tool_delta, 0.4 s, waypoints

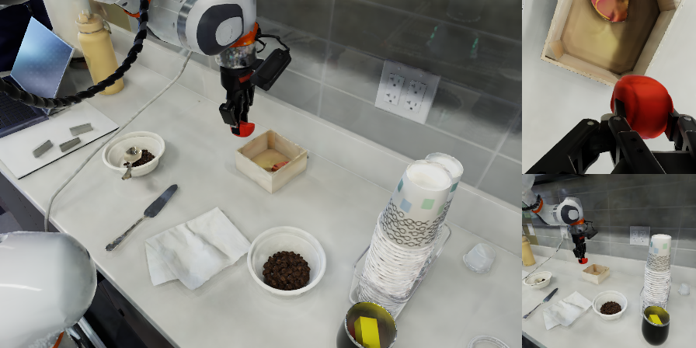R -51 556 753, 1 100 -1, -40 -1 -92, 37. Camera 695, 0 69 72, 100 0 0

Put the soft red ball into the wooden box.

R542470522501499541463
